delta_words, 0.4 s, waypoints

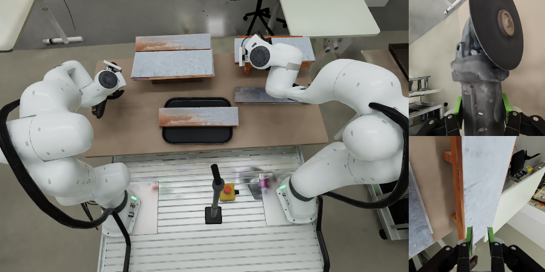R 291 845 805, 33 67 67, -9 -68 73, 28. L -528 988 710, -45 79 42, 86 51 -4, 62. Camera 1069, -1 91 42, 100 2 0

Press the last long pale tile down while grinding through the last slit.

R left 45 down 4 near 10 tipnear 1 ccw 8 tipleft 3 close 9 L left 9 up 66 away 10 cw 4 tipleft 1 close 41
